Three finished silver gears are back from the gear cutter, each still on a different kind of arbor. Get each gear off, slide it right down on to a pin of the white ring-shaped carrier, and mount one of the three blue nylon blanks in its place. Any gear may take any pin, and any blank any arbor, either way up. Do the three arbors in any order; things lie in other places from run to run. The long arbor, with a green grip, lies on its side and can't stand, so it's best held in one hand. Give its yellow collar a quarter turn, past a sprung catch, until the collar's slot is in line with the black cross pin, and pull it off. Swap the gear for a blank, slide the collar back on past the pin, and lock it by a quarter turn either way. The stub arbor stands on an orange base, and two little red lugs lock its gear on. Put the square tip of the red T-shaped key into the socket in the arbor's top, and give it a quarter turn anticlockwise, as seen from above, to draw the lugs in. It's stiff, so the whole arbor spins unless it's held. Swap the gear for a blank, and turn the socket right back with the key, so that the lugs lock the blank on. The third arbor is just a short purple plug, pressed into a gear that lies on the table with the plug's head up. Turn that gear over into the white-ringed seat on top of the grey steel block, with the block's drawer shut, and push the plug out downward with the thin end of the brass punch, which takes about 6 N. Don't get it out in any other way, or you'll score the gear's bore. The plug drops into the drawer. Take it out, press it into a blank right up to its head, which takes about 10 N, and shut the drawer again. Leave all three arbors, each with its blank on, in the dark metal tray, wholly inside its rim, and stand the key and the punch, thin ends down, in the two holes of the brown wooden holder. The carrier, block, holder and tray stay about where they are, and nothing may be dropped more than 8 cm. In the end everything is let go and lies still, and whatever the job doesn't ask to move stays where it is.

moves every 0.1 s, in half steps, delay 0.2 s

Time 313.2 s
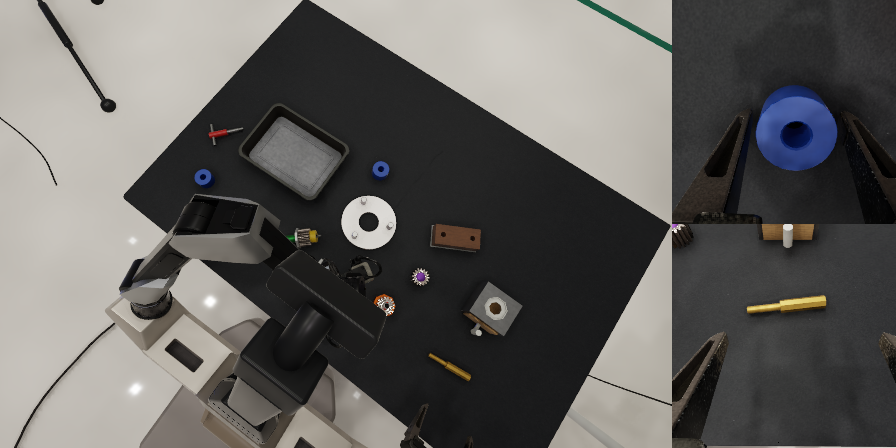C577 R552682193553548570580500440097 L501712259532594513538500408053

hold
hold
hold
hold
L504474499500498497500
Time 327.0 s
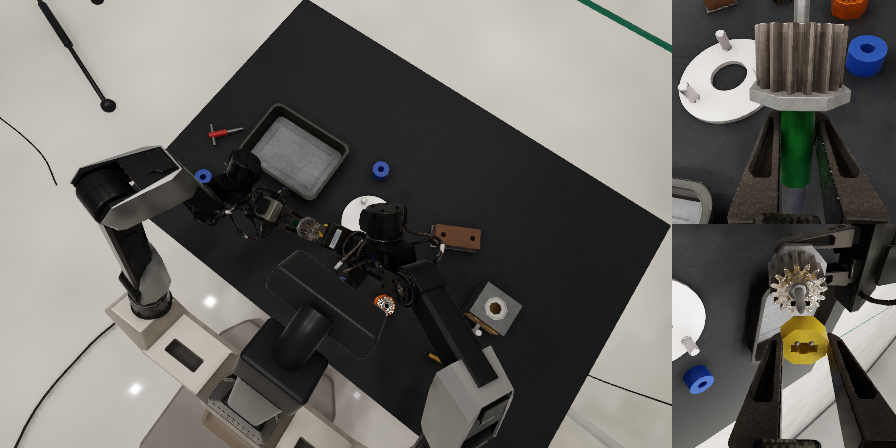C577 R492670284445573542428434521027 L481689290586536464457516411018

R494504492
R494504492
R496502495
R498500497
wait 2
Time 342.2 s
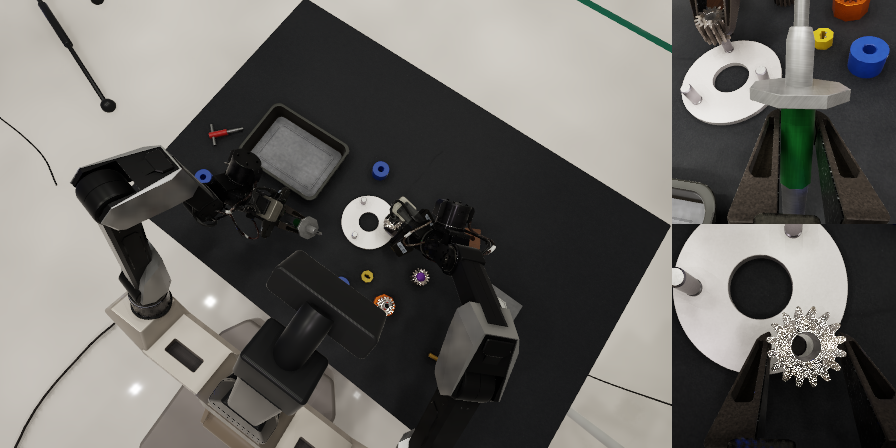C577 R531703298455575548572498570042 L482689290586536465457517411018

R498506497
R498506497
R498506497
R499506498
R499506498
R499504498
R500504500
R499504498
R499504498
R499504498
R499504498
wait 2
R496492501501500502490
R492480503
R494474502
R493466500
R502472506
R509478508507502500490
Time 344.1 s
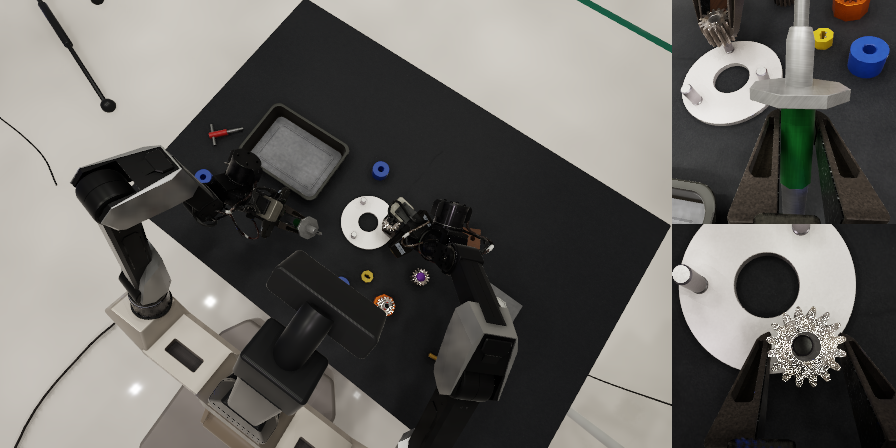C577 R530704296454576546571501570042 L482689290586536465457517411018

R510478510507502500490
R507476510507502500490
R506474511507502500490
R506474511507502500490
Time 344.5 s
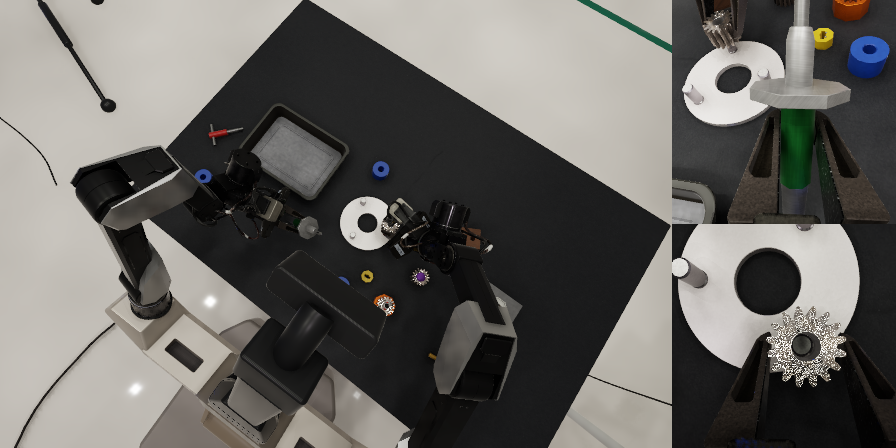C577 R529705296454577545571502570042 L482689290586536465457517411018

R507474510507502500490
R507474510507502500490
R507474510507502500490
R506480508506500501490
R502486506
hold
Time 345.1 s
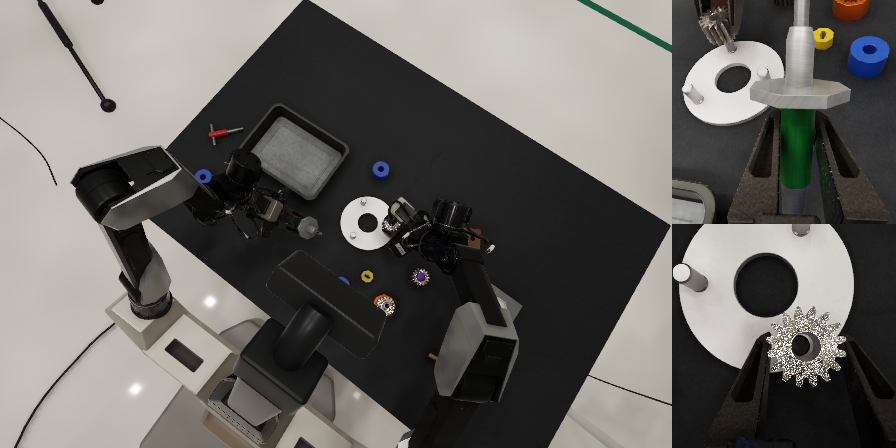C577 R530703297455576546572500570042 L482689290586536465457517411018

hold
hold
hold
hold
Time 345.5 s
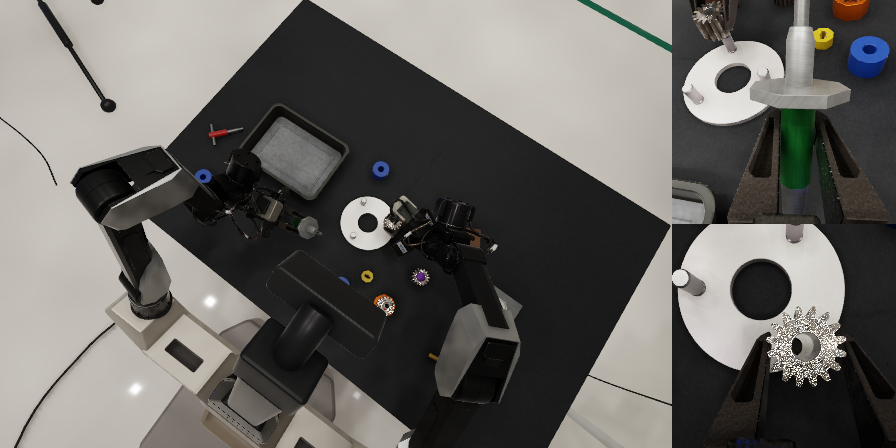C577 R530701297454575547572500570042 L482689290586536465457517411018

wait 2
R496506495
R491510492
R493506490
R495502494
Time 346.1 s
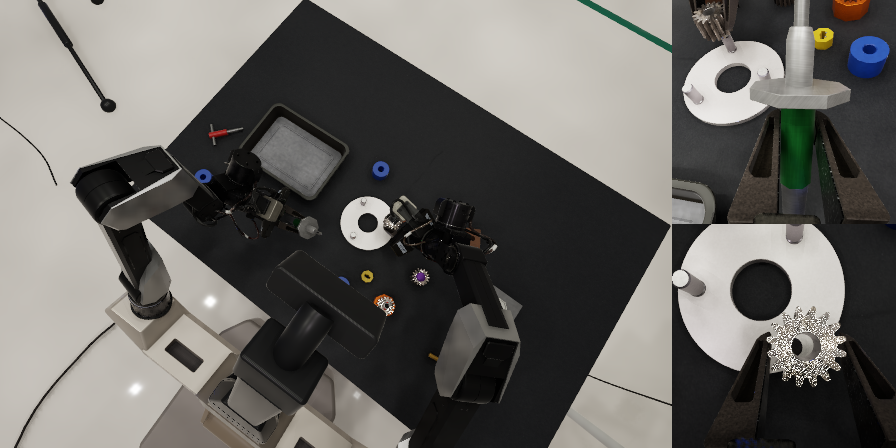C577 R530702297454575548572499570042 L482689290586536465457517411018

R500500500
R503502500
R502510499
R500514500
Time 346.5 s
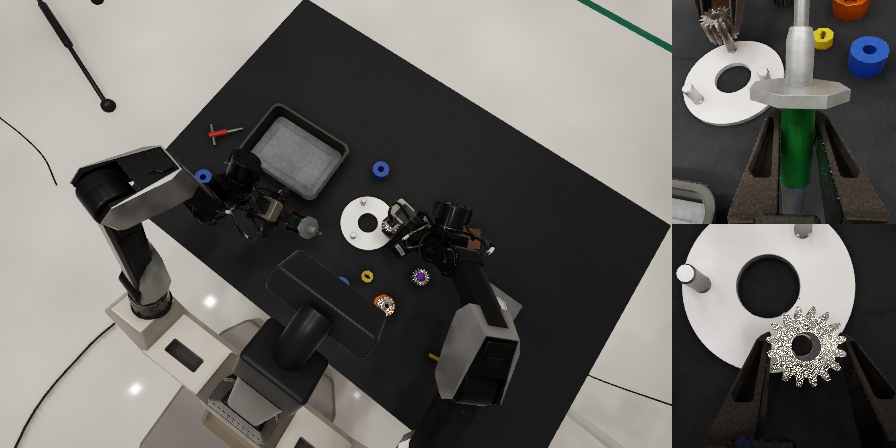C577 R530703296454575547571500570042 L482689290586536465457517411018

R500512500
R499508498
R499508498
R499506498
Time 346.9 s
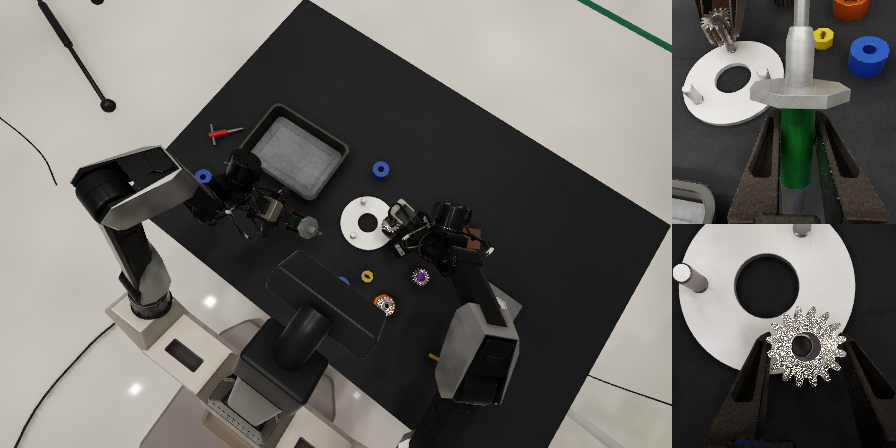C577 R530704296454575547572500570042 L482689290586536465457517411018

R499506498
R499506498
R500504500
hold
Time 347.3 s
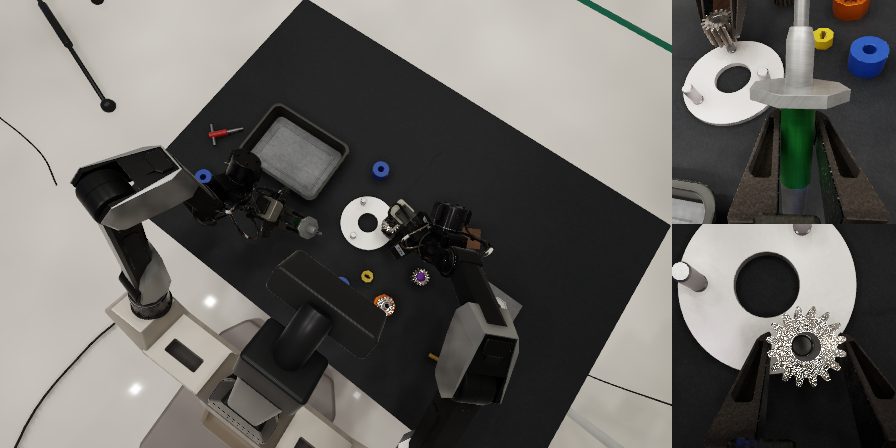C577 R530704296454575547572500570042 L482689290586536465457517411018

hold
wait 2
R502508499
R500518497
R499526496
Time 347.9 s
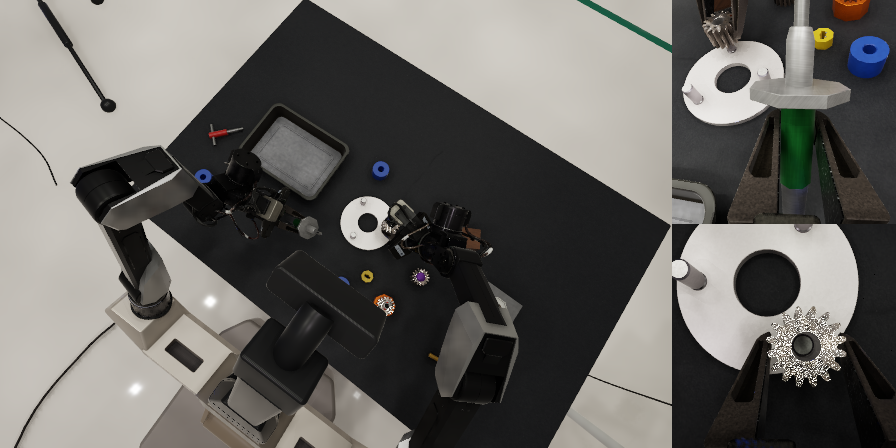C577 R530705296454575547571500570042 L482689290586536465457517411018

R496530495
R499524498
R497518500
R498510501
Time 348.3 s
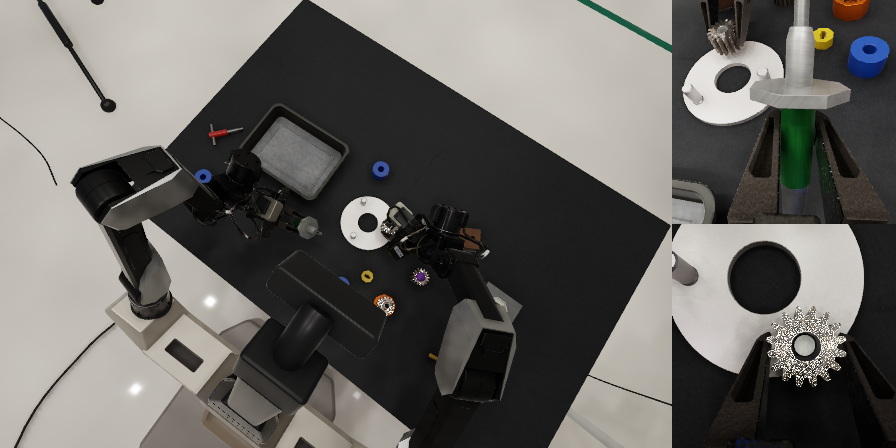C577 R530709296454575547572499570042 L482689290586536465457517411018

hold
hold
hold
hold
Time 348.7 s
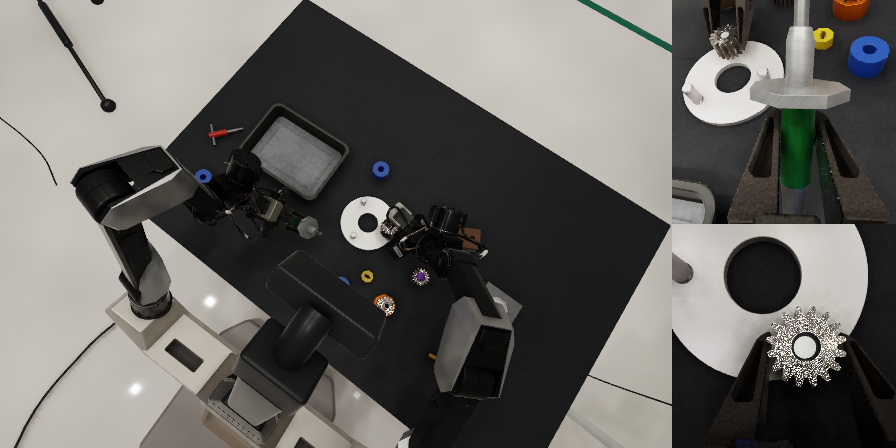C577 R530710296454575547571499570042 L482689290586536465457517411018

R499502498500500500514
R499502498500500500514
R499502498500500500512
R499504496
R499502496
hold
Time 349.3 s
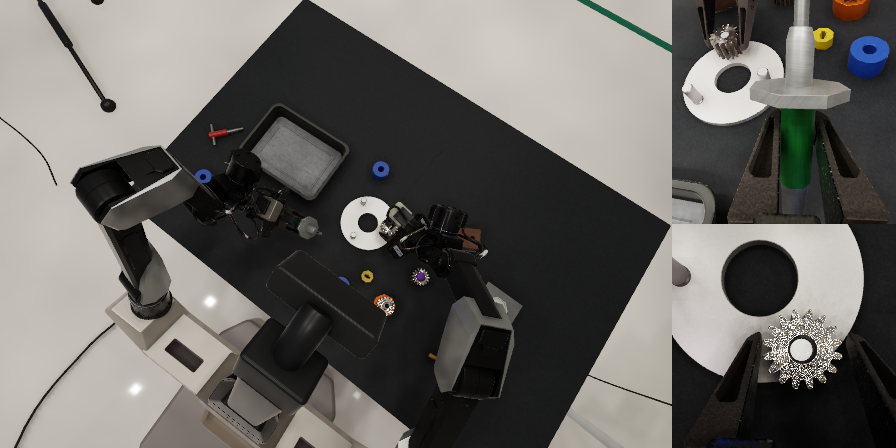C577 R530710297454575548572499570054 L482689290586536465457517411018

hold
hold
hold
R500476503
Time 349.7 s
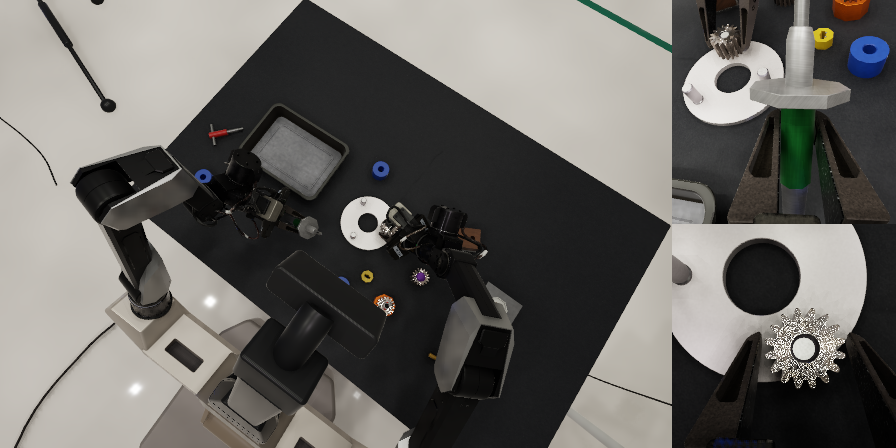C577 R530710296454575548572499570054 L482689290586536465457517411018

R498452504502500499500
R497446502
R497450500503502500500
R486468478497502500505
R475478466497500500505
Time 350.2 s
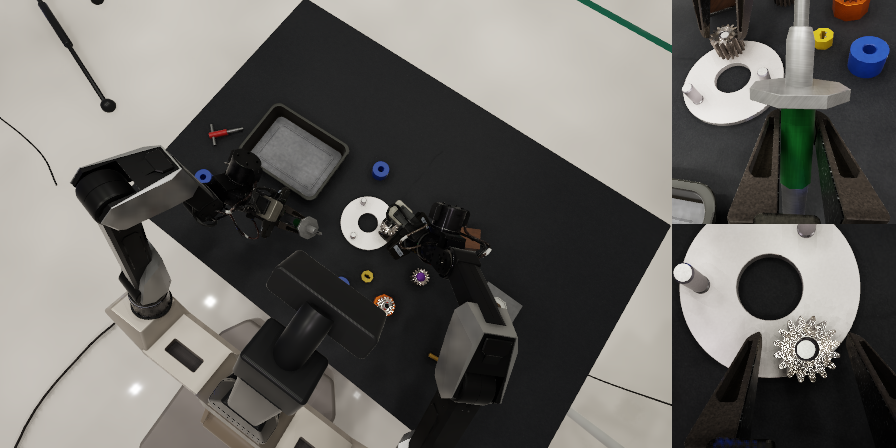C577 R529704296454575548571499570054 L482689290586536465457517411018

R446474433496500501500
R429468408
R411474389498502501500
R411484384500506500500
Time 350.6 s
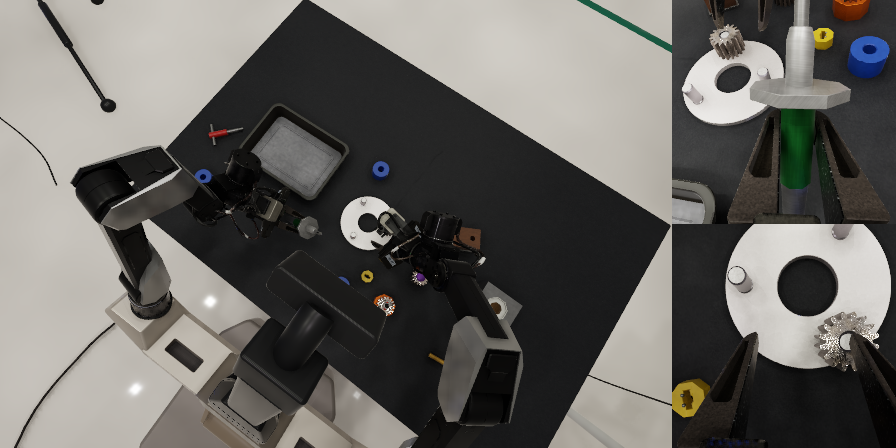C577 R522700287454576546572501570059 L482689290586536465457517411018

R417510388499508498500
R424528394499508498500
R448530429502510499500
R465526456502510499500
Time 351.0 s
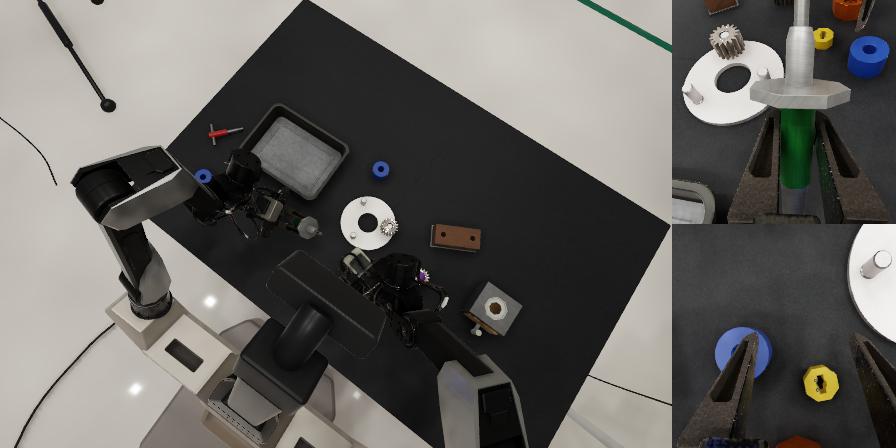C577 R505700267457577548575501566059 L482689290586536465457517411018

R486514485502506499500
R494506495
R499504498
R499504498
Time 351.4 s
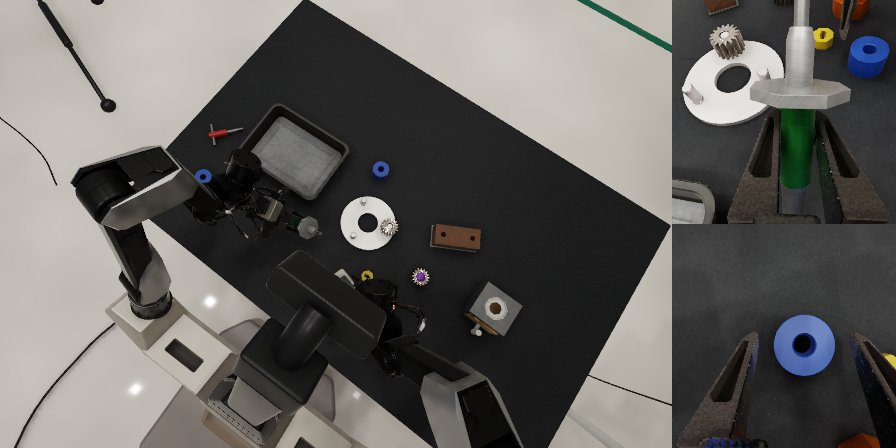C577 R499703260460576551579500562059 L482689290586536465457517411018

hold
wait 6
R503520498
R508542497497502500500
R506550498
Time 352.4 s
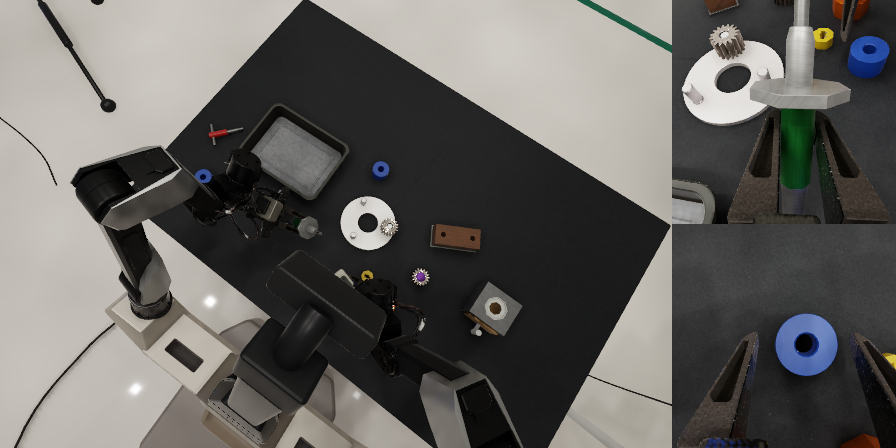C577 R499704260460576551579500562059 L482689290586536465457517411018

R500544500498500501500
R498526504
R498518501501498502500
R498506501503498500494
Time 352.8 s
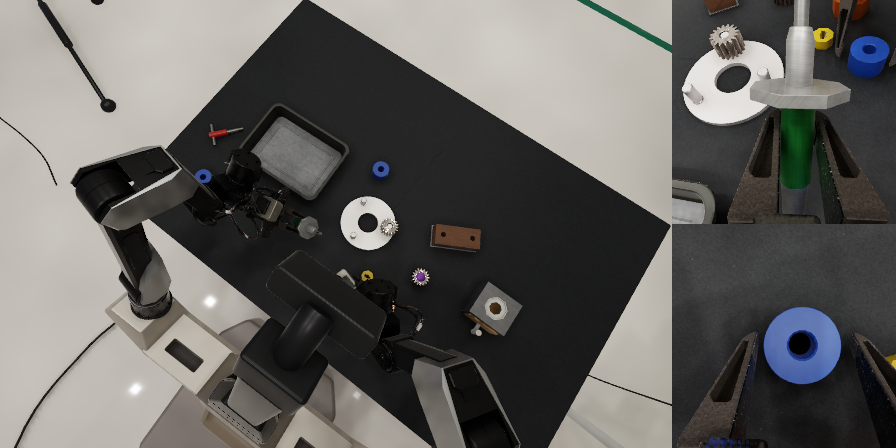C577 R500711260461577551579500561059 L482689290586536465457517411018

R500502500502500499494
R500500500500500500460
R500498503500500500460
R501498502500500500460
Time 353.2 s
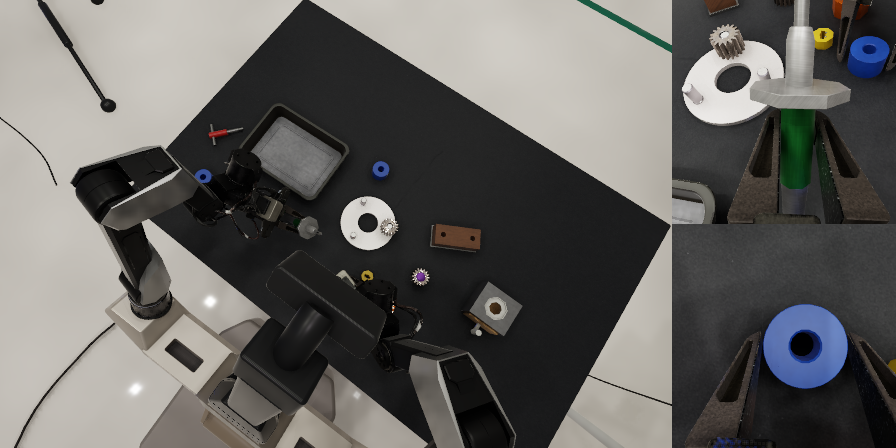C577 R499713260460576551579500561048 L482689290586536465457517411018

R500498500500500500460
R500500500500500500460
R500490503
R499482506503500500490
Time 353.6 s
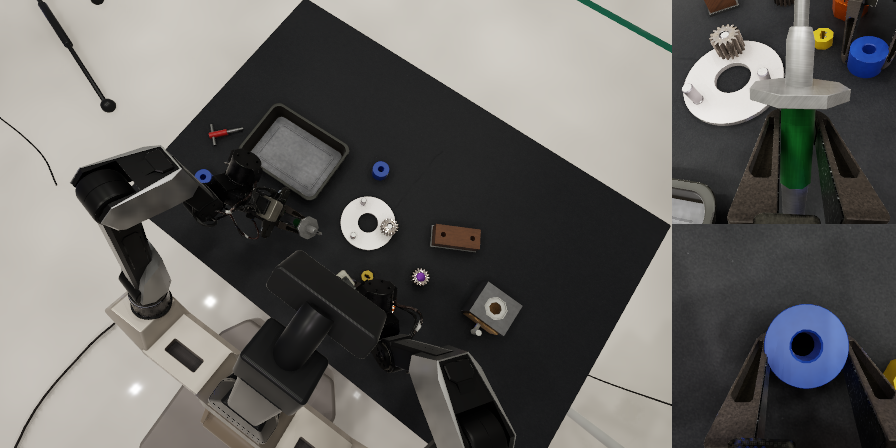C577 R499713260460576551579500561042 L482689290586536465457517411018

R500470503
R501460504
R502468506
R502480509
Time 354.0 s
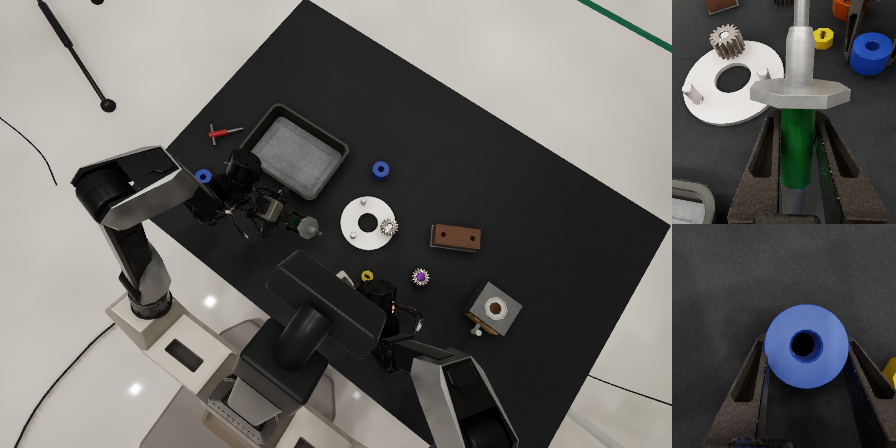C577 R499711259460577550578501562042 L482689290586536465457517411018

R501492504
R501494504
R501494504
R501494504
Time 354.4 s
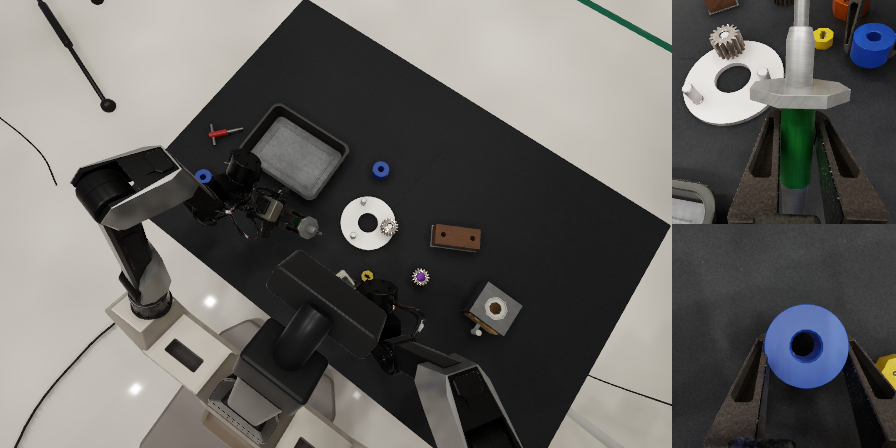C577 R499708260460576551579500562042 L482689290586536465457517411018

R500496503
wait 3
R502478509504502505490
R503458518507502510490
R501420534517502520490
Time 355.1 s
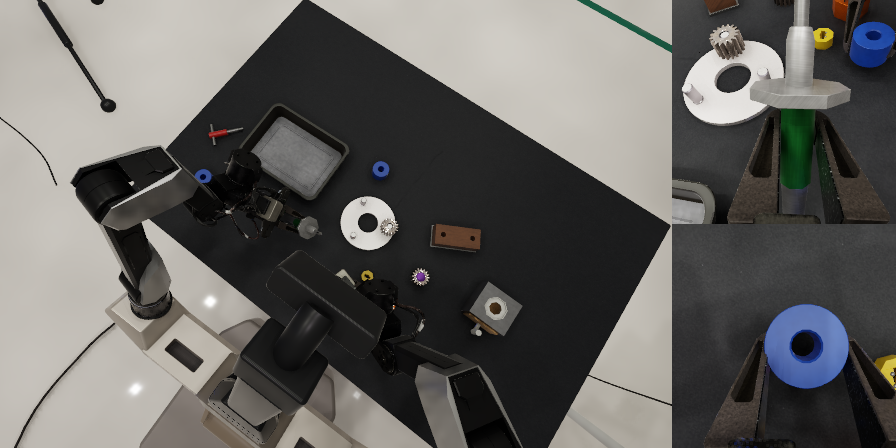C577 R499707260460576551579500561042 L482689290586536465457517411018

R498396544525502527490
R496380555532502536490
R494378562534502542490
R492396566533500545490
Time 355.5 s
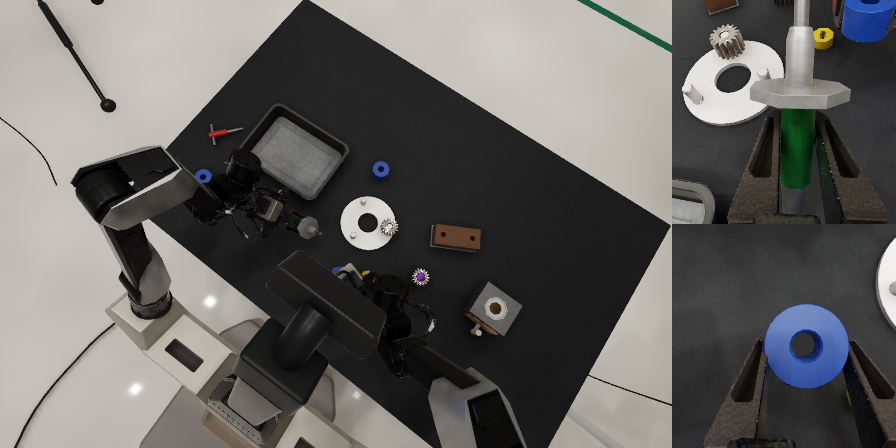C577 R498693266449563559579506561042 L482689290586536465457517411018

R486414565535498547490
R486446552529498539490
R483474537520498530490
R485496524509498518490
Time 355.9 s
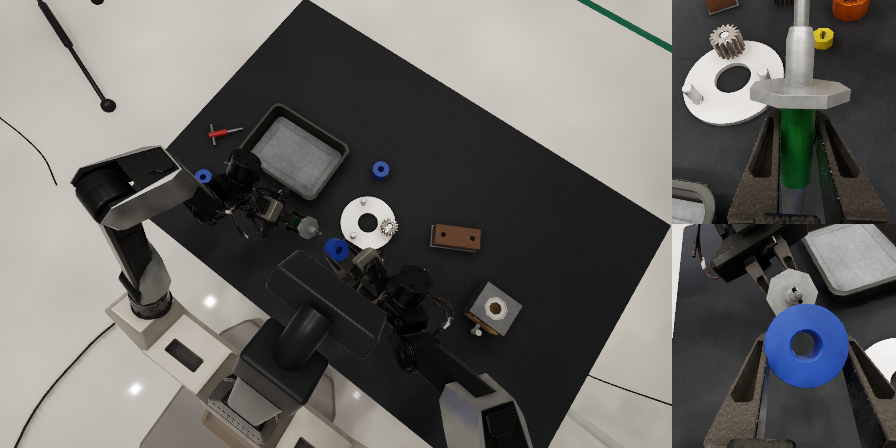C577 R496671278434528570575516564042 L482689290586536465457517411018

R488506514504498509490
R489514508
R487514510
R485516506
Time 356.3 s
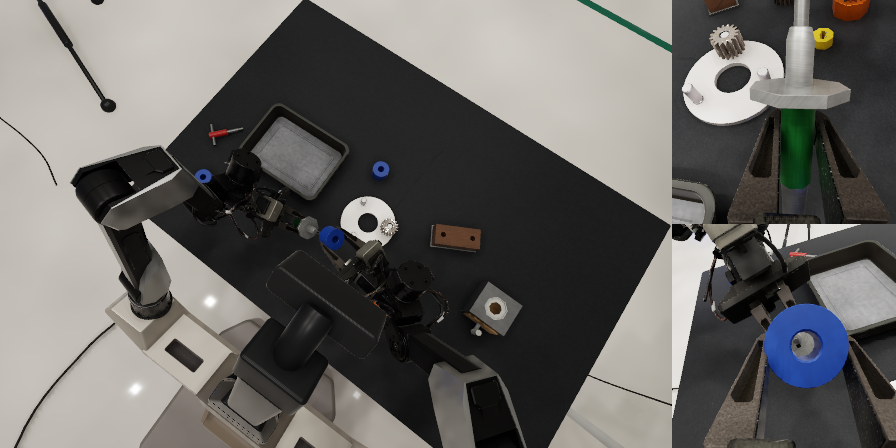C577 R493668283431515571573520566042 L482689290586536465457517411018

R485512506
R491510504
R495506504
R498504501
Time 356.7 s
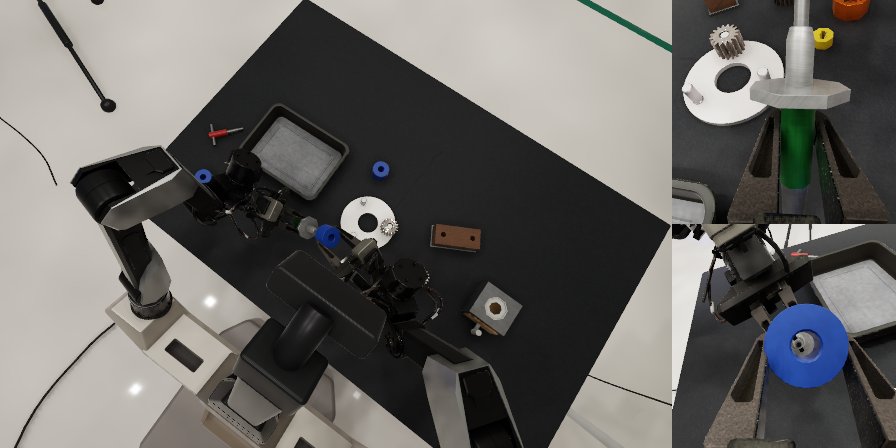C577 R491670284431514571572520566042 L482689290586536465457517411018

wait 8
R493510500
R486518501501500502490
R486520501
R491518502
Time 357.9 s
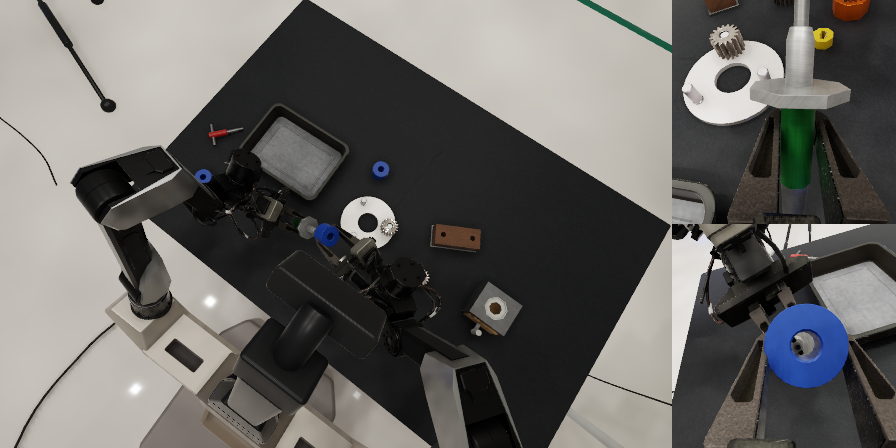C577 R490670285431513571572519566042 L482689290586536465457517411018

R492512506
R490512507
R494508505
R497506502
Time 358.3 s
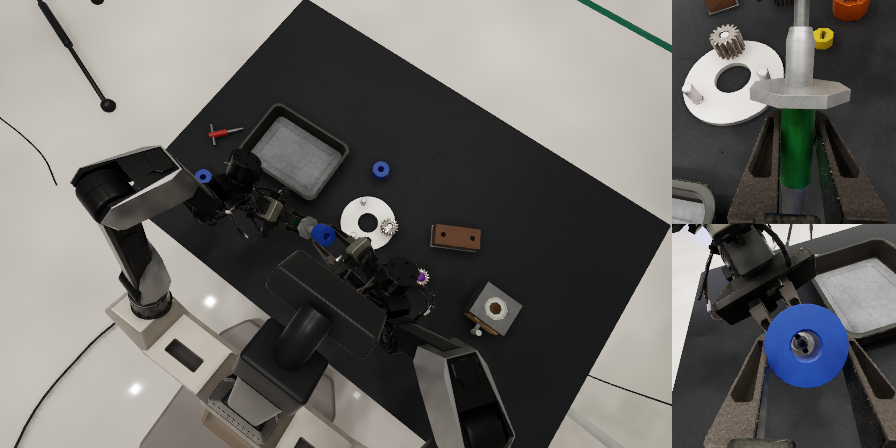C577 R489673285431513571572520566042 L482689290586536465457517411018

hold
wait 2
R492510503
R486520508
R480528510
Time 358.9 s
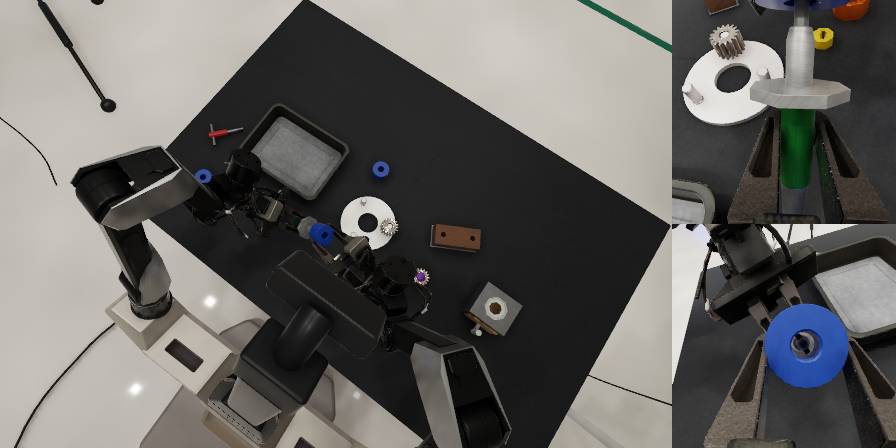C577 R488674286431513571572520566042 L482689290586536465457517411018

R478530511
R480528513
R480526513
R486520511
